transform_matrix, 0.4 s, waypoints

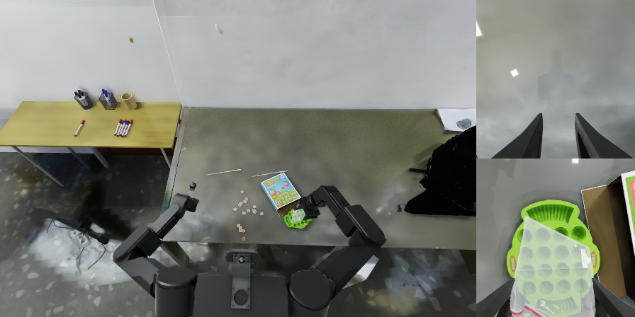R 429 -299 74, -9 34 -94, 96 27 0, 63. L 454 279 81, 27 -7 -96, -26 -97 0, 28. Camera -82 -12 1330, 56 4 -83, 4 -100 -2
right matrix: -0.252 0.963 -0.093 0.429 0.902 0.268 0.338 -0.299 0.350 0.001 -0.937 0.074; gripper: 0.063
left matrix: 0.927 -0.262 0.270 0.454 -0.251 -0.965 -0.075 0.279 0.280 0.001 -0.960 0.081; gripper: 0.028

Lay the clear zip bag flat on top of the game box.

right matrix: 0.084 0.996 0.036 0.531 0.931 -0.091 0.353 -0.231 0.355 0.004 -0.935 0.093; gripper: 0.053
left matrix: 0.927 -0.262 0.269 0.454 -0.251 -0.965 -0.074 0.278 0.280 0.001 -0.960 0.080; gripper: 0.029
